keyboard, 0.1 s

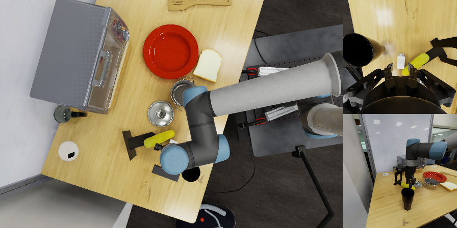R 2 818 -108, -2 100 -4, -94 0 34, 46. Camera 921, 0 100 5, 100 0 0

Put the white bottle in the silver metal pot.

-
